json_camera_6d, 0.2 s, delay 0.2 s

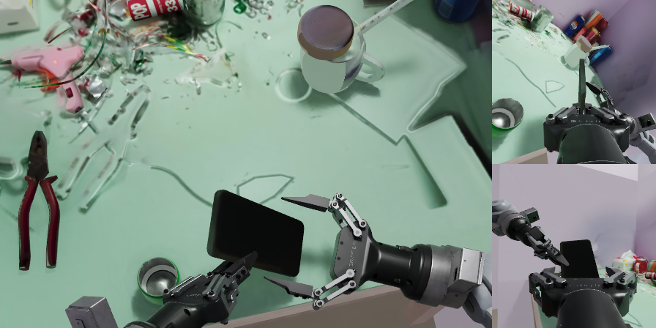R 34 90 928, -97 -24 -1, 22 -92 33, 101. L 3 113 916, 59 -46 67, 72 -9 -69, 9. Camera 1008, 0 -36 -93
{"right": {"position": [0.034, 0.090, 0.928], "rotation": [0.091, -0.317, -0.944, 0.218, -0.919, 0.330], "gripper": 0.101}, "left": {"position": [0.003, 0.113, 0.916], "rotation": [-0.380, -0.883, -0.277, 0.715, -0.091, -0.693], "gripper": 0.009}}

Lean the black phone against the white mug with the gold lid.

{"right": {"position": [0.117, 0.089, 0.902], "rotation": [0.072, -0.294, -0.953, 0.454, -0.841, 0.294], "gripper": 0.101}, "left": {"position": [0.016, 0.094, 0.926], "rotation": [-0.476, -0.871, -0.121, 0.669, -0.269, -0.693], "gripper": 0.000}}
